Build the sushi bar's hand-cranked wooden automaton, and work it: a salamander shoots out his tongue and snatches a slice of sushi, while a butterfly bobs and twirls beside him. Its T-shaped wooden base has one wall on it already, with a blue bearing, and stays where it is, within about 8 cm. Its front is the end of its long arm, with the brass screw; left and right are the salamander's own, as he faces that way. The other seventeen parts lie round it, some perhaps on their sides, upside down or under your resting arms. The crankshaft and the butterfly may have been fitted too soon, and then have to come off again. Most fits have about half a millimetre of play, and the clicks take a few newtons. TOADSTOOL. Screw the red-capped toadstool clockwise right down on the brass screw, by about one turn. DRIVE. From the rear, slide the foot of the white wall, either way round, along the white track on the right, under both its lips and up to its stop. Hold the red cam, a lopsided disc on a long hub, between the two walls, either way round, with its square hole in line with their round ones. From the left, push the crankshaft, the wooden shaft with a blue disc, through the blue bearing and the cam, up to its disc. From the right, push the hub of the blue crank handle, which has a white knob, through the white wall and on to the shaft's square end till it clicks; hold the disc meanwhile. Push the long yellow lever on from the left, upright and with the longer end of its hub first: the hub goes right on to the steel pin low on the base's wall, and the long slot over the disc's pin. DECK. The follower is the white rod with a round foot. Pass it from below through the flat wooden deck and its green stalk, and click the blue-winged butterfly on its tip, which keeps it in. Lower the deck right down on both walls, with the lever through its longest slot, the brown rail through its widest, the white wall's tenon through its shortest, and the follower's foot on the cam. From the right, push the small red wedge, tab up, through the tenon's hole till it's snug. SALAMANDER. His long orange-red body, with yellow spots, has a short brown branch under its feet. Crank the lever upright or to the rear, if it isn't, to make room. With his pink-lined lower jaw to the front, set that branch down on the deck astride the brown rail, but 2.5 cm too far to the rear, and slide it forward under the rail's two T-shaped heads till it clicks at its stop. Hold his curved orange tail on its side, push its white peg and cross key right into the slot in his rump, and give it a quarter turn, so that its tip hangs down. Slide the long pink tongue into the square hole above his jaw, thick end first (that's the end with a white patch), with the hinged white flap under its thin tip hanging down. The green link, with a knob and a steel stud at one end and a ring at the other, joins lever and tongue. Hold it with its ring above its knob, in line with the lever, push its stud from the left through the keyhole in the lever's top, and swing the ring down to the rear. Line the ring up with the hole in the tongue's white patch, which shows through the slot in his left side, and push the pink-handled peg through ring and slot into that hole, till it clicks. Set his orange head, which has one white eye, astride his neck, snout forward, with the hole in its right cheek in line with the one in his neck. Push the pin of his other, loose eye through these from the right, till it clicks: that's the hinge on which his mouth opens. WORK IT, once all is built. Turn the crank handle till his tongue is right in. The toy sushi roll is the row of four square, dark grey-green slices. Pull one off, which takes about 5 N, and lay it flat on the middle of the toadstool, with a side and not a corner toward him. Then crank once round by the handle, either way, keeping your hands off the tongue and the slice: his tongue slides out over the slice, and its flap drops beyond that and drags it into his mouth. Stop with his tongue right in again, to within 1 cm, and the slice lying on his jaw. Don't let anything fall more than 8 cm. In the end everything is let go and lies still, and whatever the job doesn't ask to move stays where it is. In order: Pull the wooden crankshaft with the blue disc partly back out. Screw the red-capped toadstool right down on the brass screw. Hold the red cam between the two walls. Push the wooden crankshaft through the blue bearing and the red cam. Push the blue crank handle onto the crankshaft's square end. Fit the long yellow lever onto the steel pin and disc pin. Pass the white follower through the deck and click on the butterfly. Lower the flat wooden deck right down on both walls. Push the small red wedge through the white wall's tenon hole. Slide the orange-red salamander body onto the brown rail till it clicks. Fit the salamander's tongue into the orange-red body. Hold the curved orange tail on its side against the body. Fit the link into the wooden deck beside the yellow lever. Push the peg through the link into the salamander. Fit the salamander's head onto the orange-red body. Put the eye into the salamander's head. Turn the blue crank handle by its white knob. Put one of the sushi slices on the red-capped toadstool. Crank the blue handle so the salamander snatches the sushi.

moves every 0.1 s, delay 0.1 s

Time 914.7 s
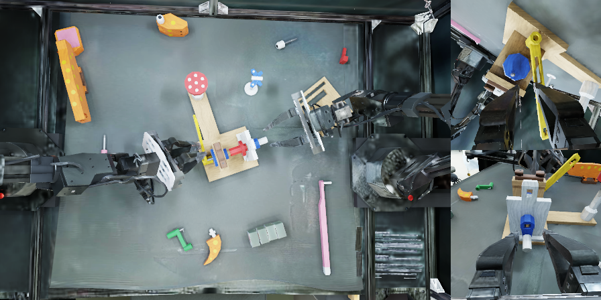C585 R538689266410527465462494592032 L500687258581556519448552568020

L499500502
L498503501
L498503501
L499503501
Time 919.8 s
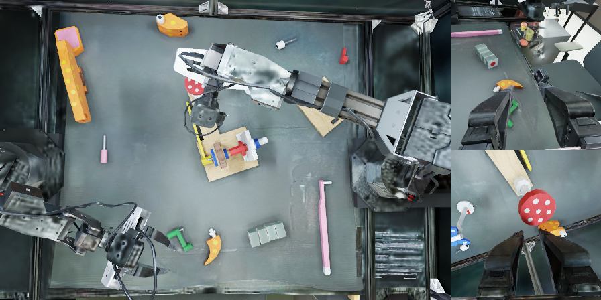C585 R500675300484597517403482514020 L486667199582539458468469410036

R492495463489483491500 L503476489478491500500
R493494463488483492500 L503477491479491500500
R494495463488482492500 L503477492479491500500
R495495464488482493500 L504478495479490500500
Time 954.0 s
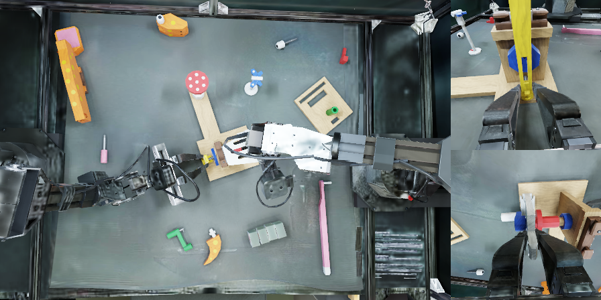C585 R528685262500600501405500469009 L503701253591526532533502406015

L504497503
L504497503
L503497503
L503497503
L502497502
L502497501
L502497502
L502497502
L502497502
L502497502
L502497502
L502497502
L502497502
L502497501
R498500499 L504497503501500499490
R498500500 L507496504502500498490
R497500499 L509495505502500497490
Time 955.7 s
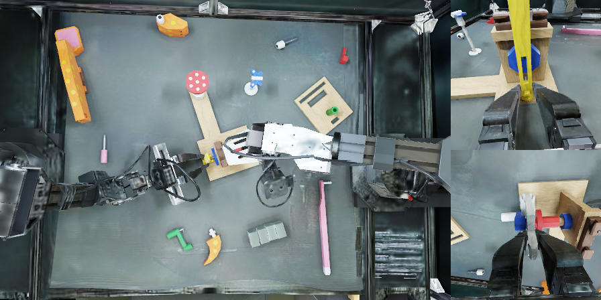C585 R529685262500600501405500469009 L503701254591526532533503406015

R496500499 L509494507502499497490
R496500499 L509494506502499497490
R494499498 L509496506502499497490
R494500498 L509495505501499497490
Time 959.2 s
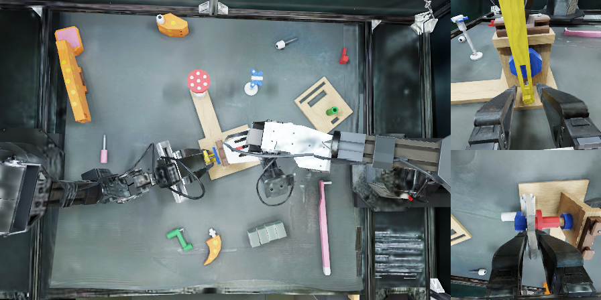C585 R529685263501600501405501470010 L504700255591527533534503406027

L495510497
L497509497
L497508498
L497508499
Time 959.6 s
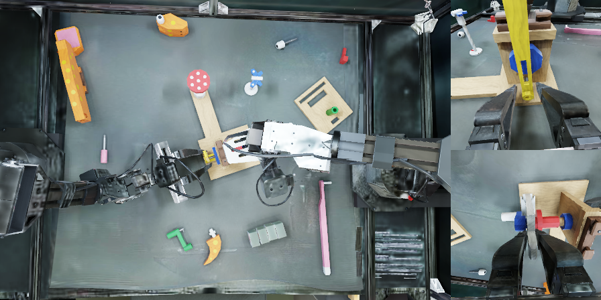C585 R529685262501600500405501470010 L504701255590528533534502406027

L497508498
L497508498
L497508498
L497506499
L498504500
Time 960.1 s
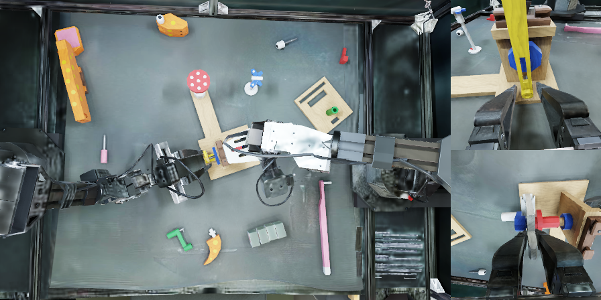C585 R529685262501600500405501470010 L504702254590529533534502406027

L498503500
L499502499
hold
hold
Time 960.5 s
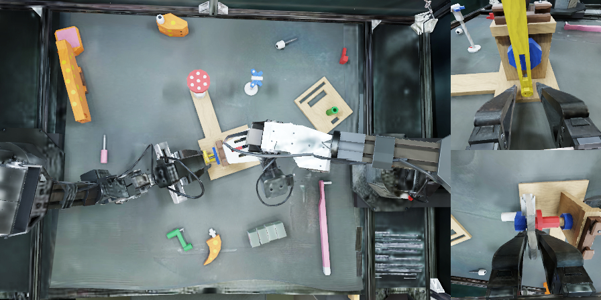C585 R529685262501600500405501470010 L503703254590529533534502406027

hold
L499501501500501499500
L498503500501501498500
L499503500
L499503499502501498500
L499502499
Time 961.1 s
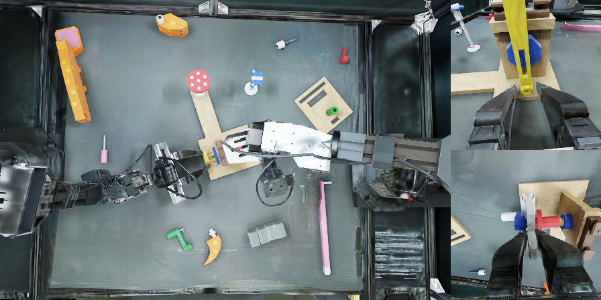C585 R529685262501600500405501470010 L503704254591527532533503406027

L499501499
L499500498500500500473
L500500499500500500473
L500500499500500500484
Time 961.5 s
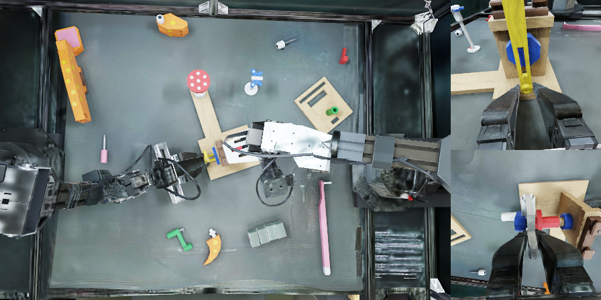C585 R529685262501600500405501470010 L503704254591526532533503405017

L500500500500500500484
L500500500500500500484
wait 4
L499499500503500501490
L498499500507501503490
L499499499506501502490
L499499499503500501490
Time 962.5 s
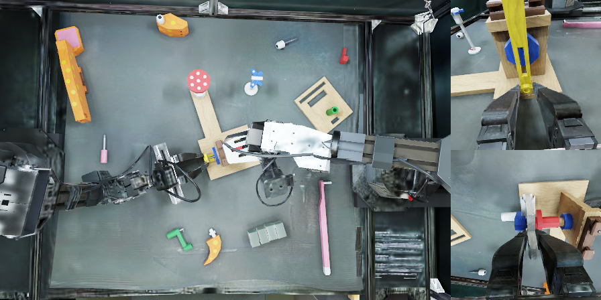C585 R529685262501600500405501470010 L502704254591526533532508406017

hold
hold
hold
hold
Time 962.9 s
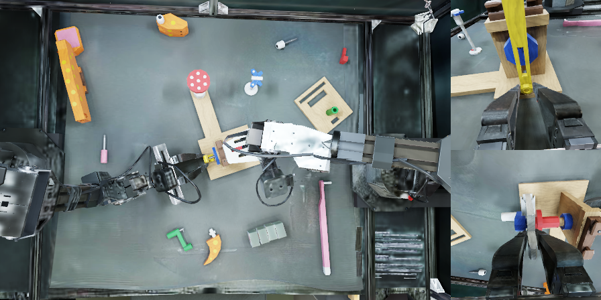C585 R529685262501600500405501470010 L502704254591526533532509406017

R497500500 L502498501
R495500499 L504497502499500500490
R493500498 L506496504498499499490
R492500498 L507494504
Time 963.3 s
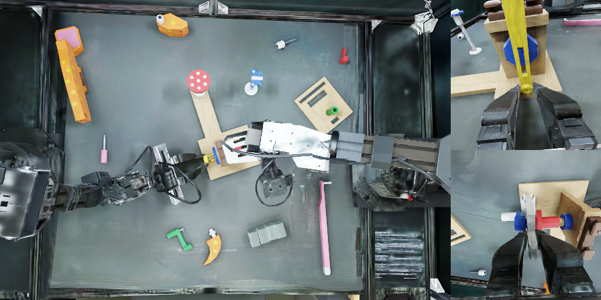C585 R529685262502600500404502471010 L502704254590527533532509406017

R493500498 L508494505498499499490
R494500499 L509495504
R496500499 L509495504498499499490
R496500499 L508495503
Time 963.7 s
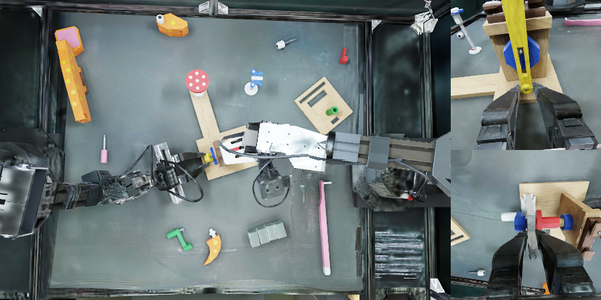C585 R528685262502600500404502471010 L503704254590528533532508406017

R496500499 L508494503498499499490
R497500500 L509494503
R497500500 L508494503
R497500499 L507494502
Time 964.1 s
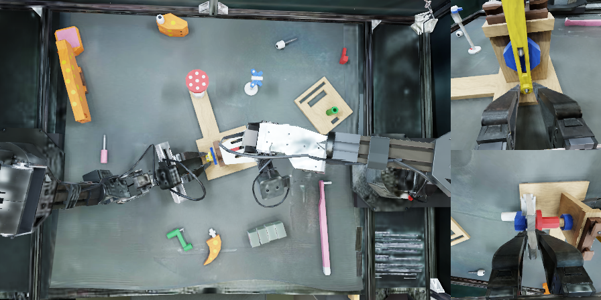C585 R528685262502600500404502471010 L504704255590529533533507406017

R496500499 L507494502
R497500500 L507495502
R497500500 L505495502
R497500500 L505495502
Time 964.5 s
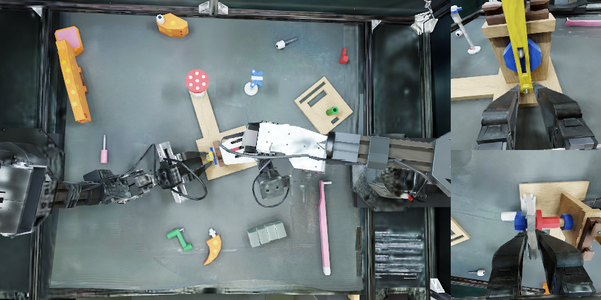C585 R528685262502600500404502471010 L504704255590529533533507406017

R497500500 L505495502
R497500499 L505495502
R497500500 L505495502
R496500499 L505495502
R496500499 L505495502
R496499500 L505495502
R497500500 L505495503
R497500500 L505495502
R498500500 L502497501500500499490
R500500500500500500491 L499499500500500500490
R500500500500500500515 L498499499500500500514
R499500501500500500515 L499498499500500500512
R500500500500500500511 L499498500500500500509
L499498500
R502498502 L499497501
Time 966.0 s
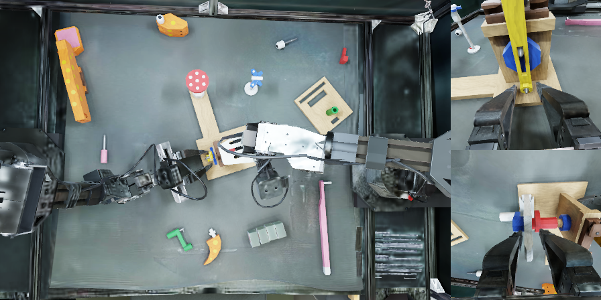C585 R527686261502600500404502471023 L504704255589530533533507406027

R502498501 L499497500
R501498502 L499498501
R501489502 L491497497
R501482502 L484495496
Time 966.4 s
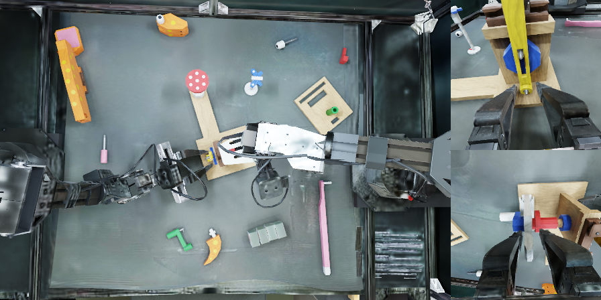C585 R527685262503600500404502471023 L504703255589530534533507406027

R500478501 L482494493
R499483501 L489496493
R499485501 L491497495
R499486501 L491498496
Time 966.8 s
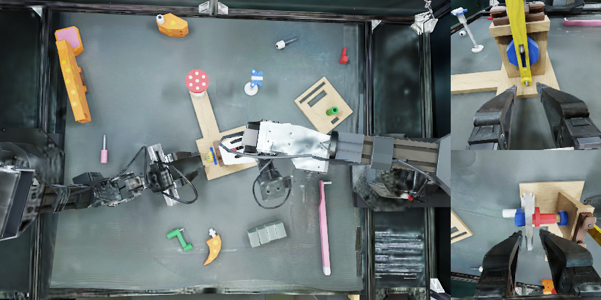C585 R527681262503600500404503471023 L499701253590529533533507406027

R500486501 L490498496
R499486501 L491498495
R500487501 L492498495
R499486502 L491499496
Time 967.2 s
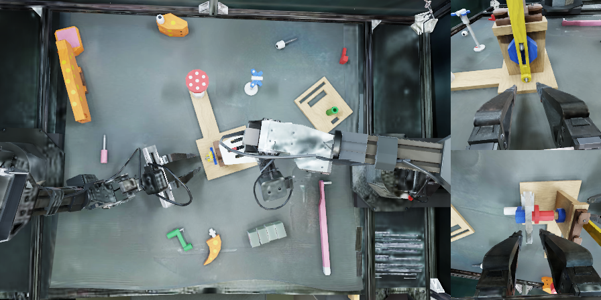C585 R527677262503600500404503471023 L496700252590529533533508406027

R499487502 L492499497
R500491501 L495499497
R499493501 L497500498
R500495501 L498501499
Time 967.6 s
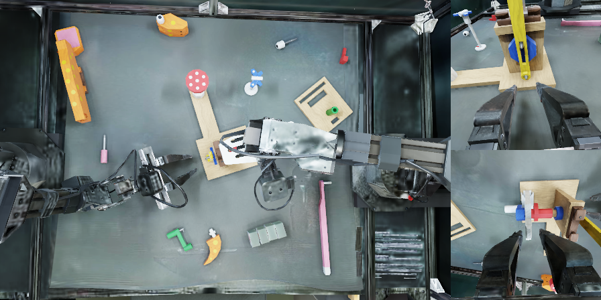C585 R527675262503600500404503471023 L494700251590529534533508406027

R499495502 L499501498
R500495501 L499501498
R500496501 L499502499
R499497501
R499498500 L499502499
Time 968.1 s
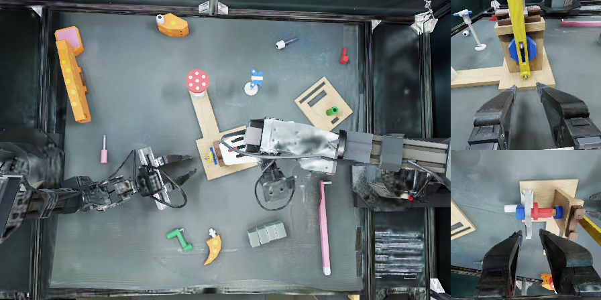C585 R527674262502600500404502471023 L494700251590529534533507406027

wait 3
L499502501
hold
hold
R508495501497502501515 L505487500499500496522
R516489502494505503515 L510472500498499492522
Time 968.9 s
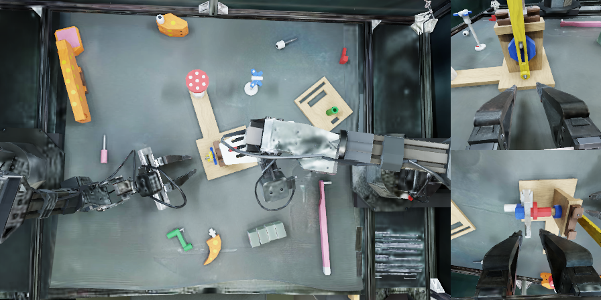C585 R527673261501600499404501471030 L494699251590529533533507406037

R522487505491506503508 L514459500497499489512
R519493504493505501500 L513466500497499490500
R516501504492506500500 L513464501498498490500
R515507502489506499500 L514458503498498488500
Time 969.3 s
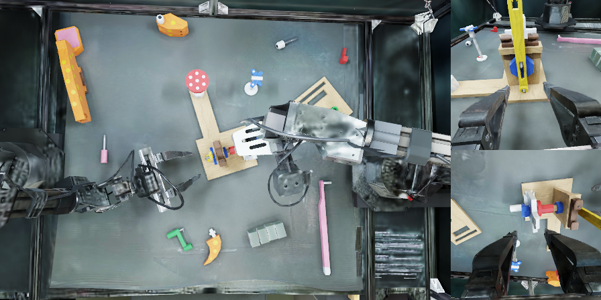C585 R532669263496600491403494477038 L497690251592522533534501406049

R515508504487508499500 L516451504497497486500
R512507504490506499500 L513462504498498490500
R510507504490506499500 L511461507498497490500
R509508502488507499500 L511457509498496489500
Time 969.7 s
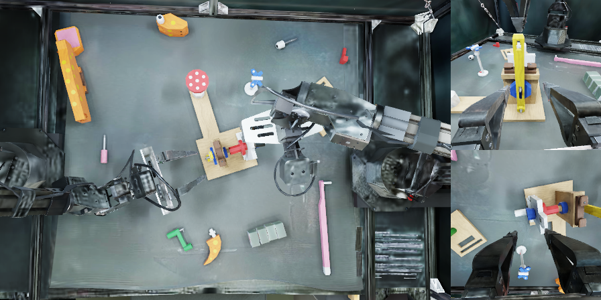C585 R535669264494598480402491485038 L500679251593512535535494407049

R510509504487508500500 L512450510498496487500
R509509503490506499500 L509462509499497490500
R507509503490507499500 L507460511499496489500
R507509502488507500500 L507455513499494488500
